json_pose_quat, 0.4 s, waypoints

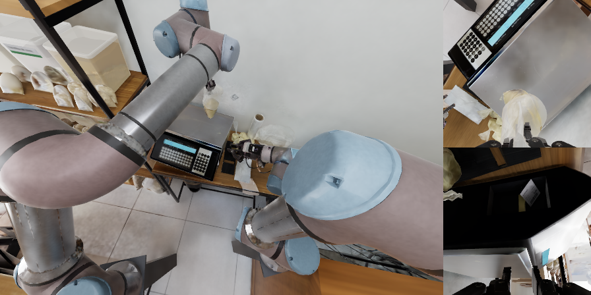R 458 -194 236, 56 67 -49, -77 64 1, 26. L 644 -104 437, 1 -17 -99, 97 24 -4, 2. Camera 78 -14 884, 51 -17 -84, -18 -98 9
{"right": {"position": [0.458, -0.194, 0.236], "rotation": [0.455, -0.363, 0.783, 0.217], "gripper": 0.026}, "left": {"position": [0.644, -0.104, 0.437], "rotation": [0.054, 0.611, 0.787, -0.065], "gripper": 0.002}}

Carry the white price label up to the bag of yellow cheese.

{"right": {"position": [0.434, -0.197, 0.092], "rotation": [0.417, -0.443, 0.753, 0.250]}, "left": {"gripper": 0.000}}
